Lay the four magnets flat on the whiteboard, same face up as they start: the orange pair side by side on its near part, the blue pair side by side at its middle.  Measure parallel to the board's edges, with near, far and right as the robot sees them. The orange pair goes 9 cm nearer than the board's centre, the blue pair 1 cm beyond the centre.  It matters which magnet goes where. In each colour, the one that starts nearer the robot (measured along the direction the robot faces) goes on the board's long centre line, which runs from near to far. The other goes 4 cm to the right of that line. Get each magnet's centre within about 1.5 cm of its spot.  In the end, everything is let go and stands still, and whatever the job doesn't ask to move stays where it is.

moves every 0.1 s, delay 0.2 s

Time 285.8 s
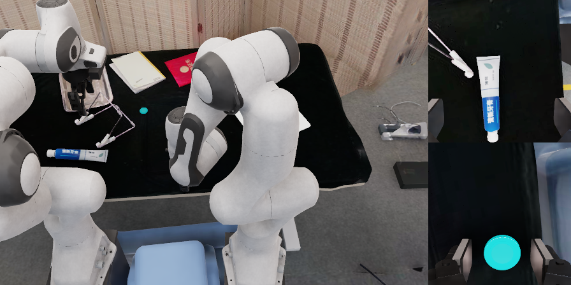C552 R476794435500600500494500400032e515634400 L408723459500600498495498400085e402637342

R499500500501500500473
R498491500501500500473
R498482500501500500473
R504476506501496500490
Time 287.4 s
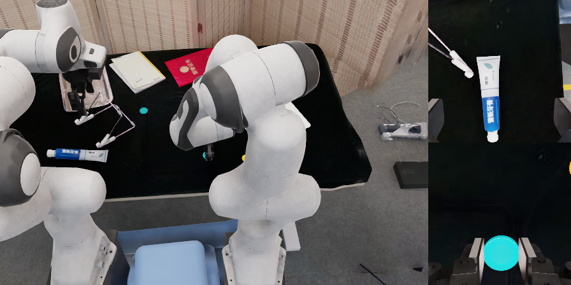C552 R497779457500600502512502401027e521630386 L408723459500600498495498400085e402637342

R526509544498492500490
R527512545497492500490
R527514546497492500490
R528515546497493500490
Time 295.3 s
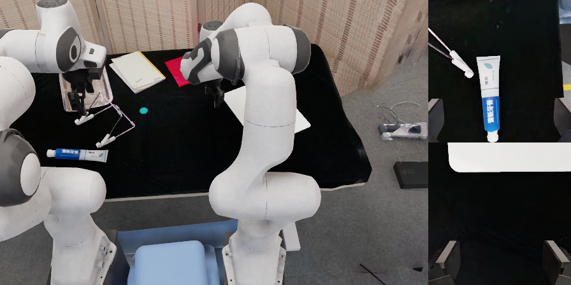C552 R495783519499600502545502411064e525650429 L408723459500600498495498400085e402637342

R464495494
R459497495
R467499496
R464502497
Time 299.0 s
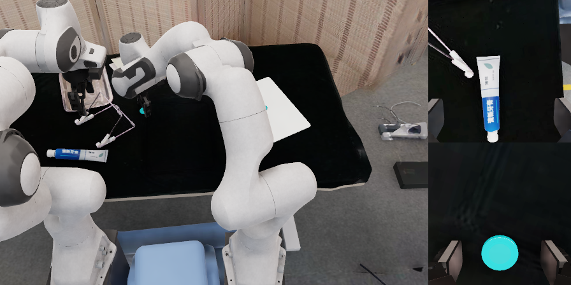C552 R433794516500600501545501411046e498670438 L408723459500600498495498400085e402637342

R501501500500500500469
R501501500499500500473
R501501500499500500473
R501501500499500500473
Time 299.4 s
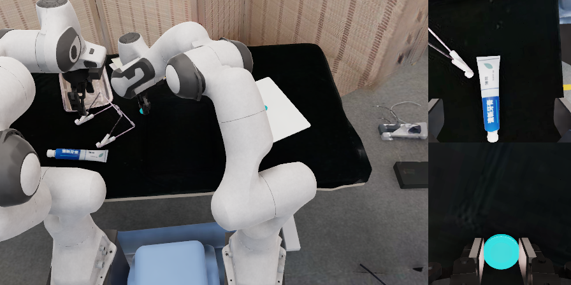C552 R433794516500600501545501411028e498670438 L408723459500600498495498400085e402637342

hold
hold
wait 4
R500500499
hold
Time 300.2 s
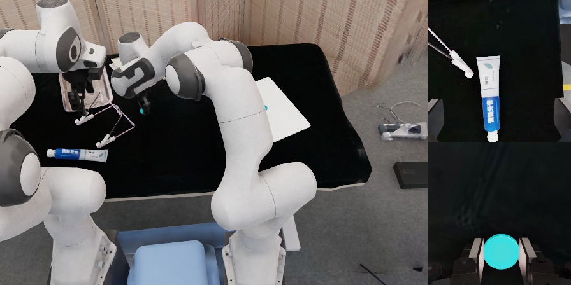C552 R434794516501600500545500411028e498670438 L408723459500600498495498400085e402637342

R500491499
R500482499
R508475500
R516470499
R530469498
R542471496
R547475492
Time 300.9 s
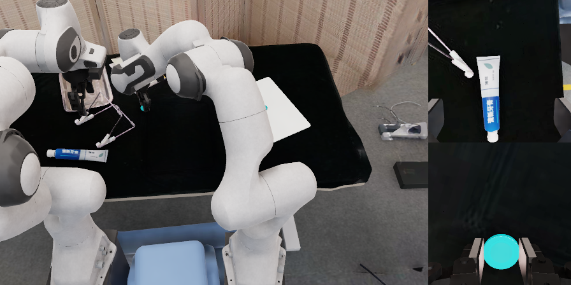C552 R436789519501600501544500410028e499668437 L408723459500600498495498400085e402637342

R551479489
R550481487
R549482487499498503490
R548484488500499503490
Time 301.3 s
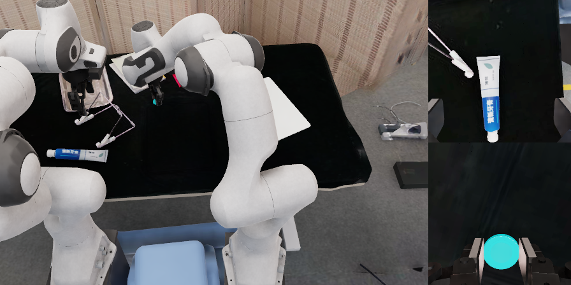C552 R450785521503600500544499410028e505663436 L408723459500600498495498400085e402637342

R548485488500499504490
R547486488501499504490
R548487489501499504490
R548487489501499504490
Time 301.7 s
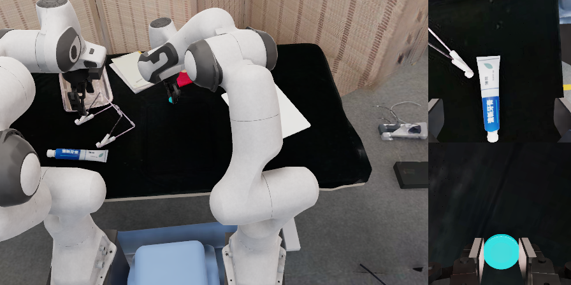C552 R465784522503600500544498410028e512658435 L408723459500600498495498400085e402637342

R549487489501499504490
R549488490501499503490
R549489490501499503490
R547489490501499503490
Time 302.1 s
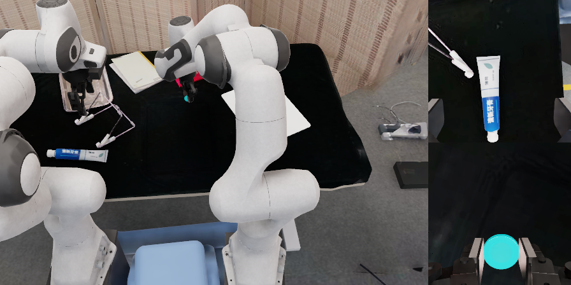C552 R480783522503600499544498410028e518655433 L408723459500600498495498400085e402637342

R547490490501499503490
R547491490501499504490
R546491490502499504490
R547492491502499503490
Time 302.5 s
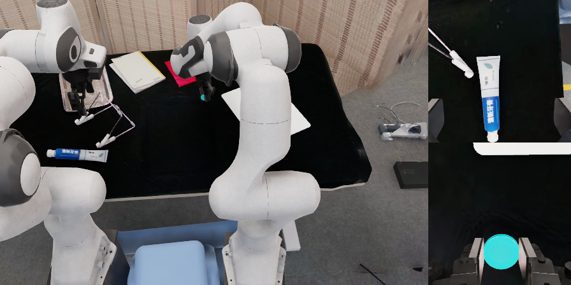C552 R495782523503600499545497411028e523653432 L408723459500600498495498400085e402637342

R547493491502499503490
R545493491502499503490
R545494491502500503490
R545494491502500503490
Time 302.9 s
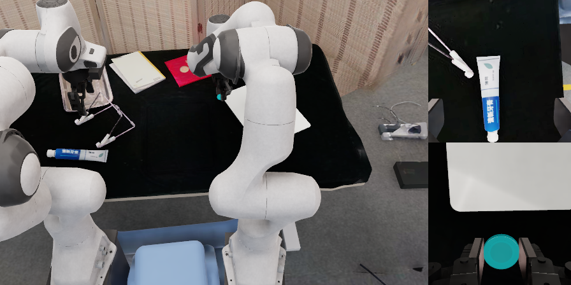C552 R510783524503600499545497411028e528652431 L408723459500600498495498400085e402637342

R545494491502500503490
R544495492502499503490
R544496493502499503490
R543498493502499503490
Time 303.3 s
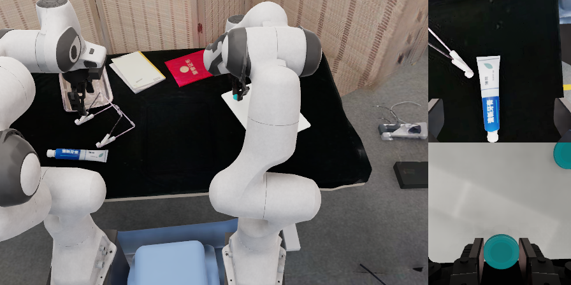C552 R525784524503600498545497411028e533652431 L408723459500600498495498400085e402637342

R542501494503499503490
R542504495503499503490
R539507496503500504490
R527507497502500504490
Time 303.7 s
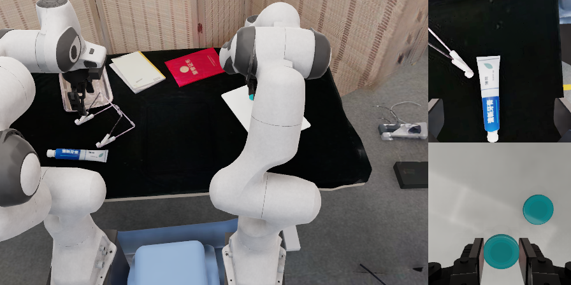C552 R540784524503600498545497411028e538652431 L408723459500600498495498400085e402637342

R521510498502500504490
R516510500502499503490
R514510503503499503490
R513510504503499503490
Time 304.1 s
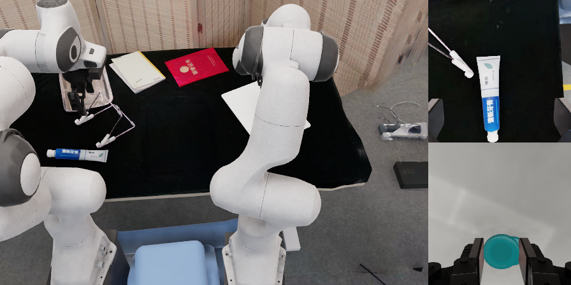C552 R550786522502600498545497411028e542653431 L408723459500600498495498400085e402637342

R512508504503499503490
R509506503503500503490
R506506503503500503490
R504506503503500503490
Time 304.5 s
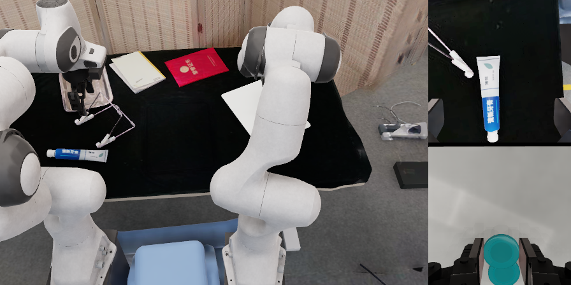C552 R554789523502600498545497411028e543655432 L408723459500600498495498400085e402637342

R503507503503499503490
R503508503503499503490
R503509503503499503490
R502506503502500502490
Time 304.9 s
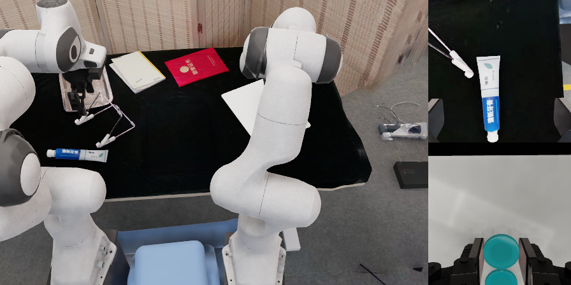C552 R555791523502600498545497411028e544656433 L408723459500600498495498400085e402637342

R501504503502500502490
R500501503503500502490
R500500503503499502490
R499499502503499502490
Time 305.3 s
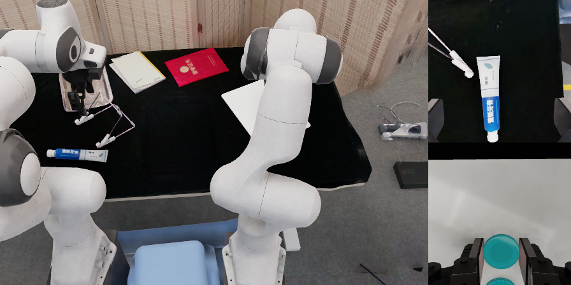C552 R556793523502600498545497411028e545657434 L408723459500600498495498400085e402637342

R499499502503499502490
R499499502503500502490
R499499502502500502490
R499500501502500502537
R499501501502500502537
R499501501502500502537
R499500501502500502527
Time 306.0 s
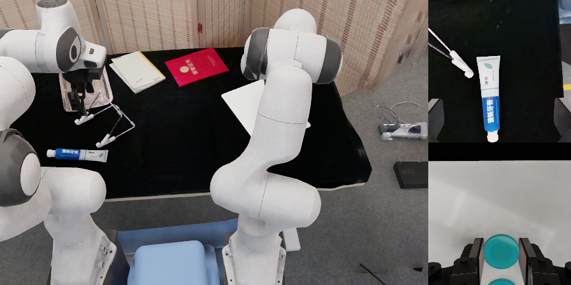C552 R556793523502600498545498411037e545657434 L408723459500600498495498400085e402637342

R498493498502500502515
R496486495503500502500
R491480483502500502500
R485473470502500502500
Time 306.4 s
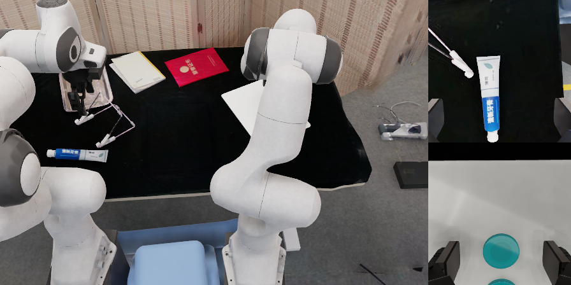C552 R556793523502600498545498411064e544656434 L408723459500600498495498400085e402637342

R483473466502500502500
R478473456502500502500
R476475451503500502500
R474477446503501502500
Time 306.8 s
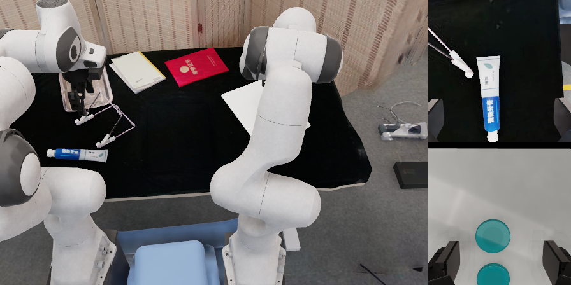C552 R554789519502600498546497411064e543653430 L408723459500600498495498400085e402637342

R479481454503501502500
R478483452503502502500
R478484451503502502500
R475485447503502501500
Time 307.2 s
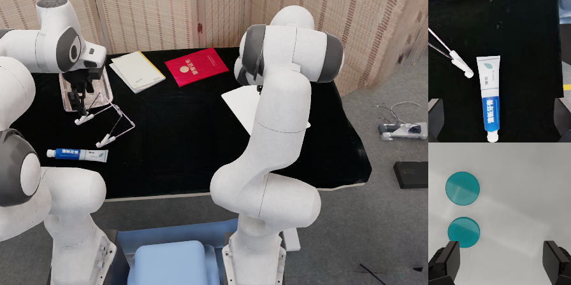C552 R548785508501600498547498412064e541646423 L408723459500600498495498400085e402637342

R479487455503502501500
R479487454503503501500
R478487452503503501500
R476488447503503501500
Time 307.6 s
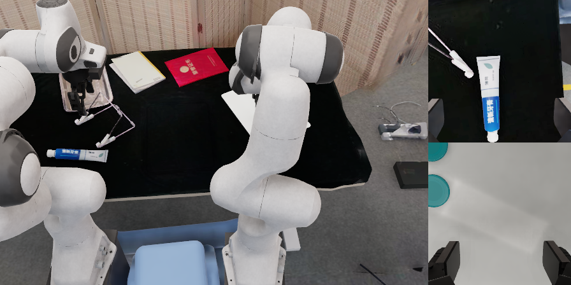C552 R543784497501600498547498412064e538641416 L408723459500600498495498400085e402637342

R480488455503502501500
R480489453503502501500
R480489451503502500500
R478490447503503500500
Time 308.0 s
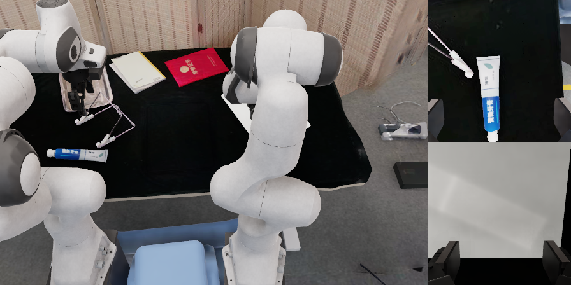C552 R538784487500600498547498412064e535637410 L408723459500600498495498400085e402637342

R482491455503503500500
R481491454504502500500
R481492452504502500500
R479493447504503500500
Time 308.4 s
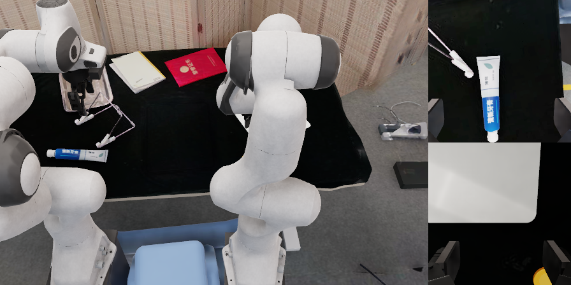C552 R532784476500600497547497412064e532634404 L408723459500600498495498400085e402637342

R483493455503503500500
R484494453504502500500
R484495452504502500500
R482497448504502500500
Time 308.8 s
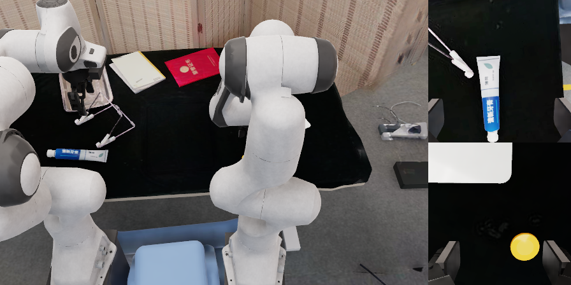C552 R527784466500600497547498412064e529632398 L408723459500600498495498400085e402637342

R487496456504502499500
R487498455504502499500
R487500454504502499500
R486502451504502499500
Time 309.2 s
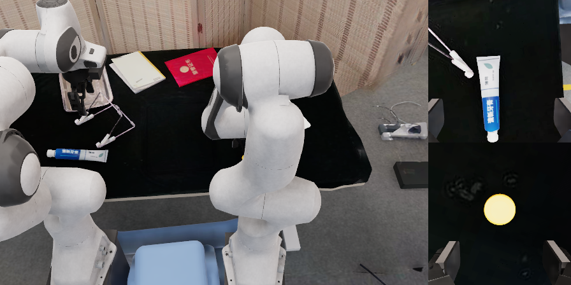C552 R521785455499600497547498412064e526631393 L408723459500600498495498400085e402637342

R490501458504502499500
R494502462505501498500
R504503468506500497500e443504466
R513506470506500496500e445506470
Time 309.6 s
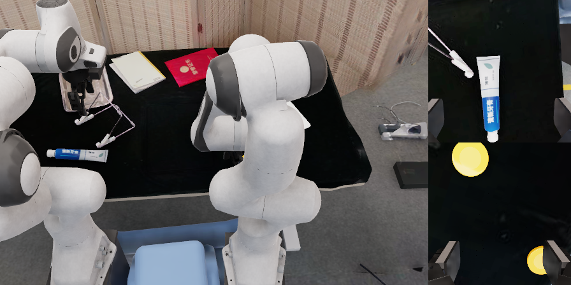C552 R511787445496600495545498411064e522630389 L408723459500600498495498400085e402637342

R518509469505500494500e448507475
R522511468504500493500e454507480
R526511471503500492500e462507483
R530511476503500491500
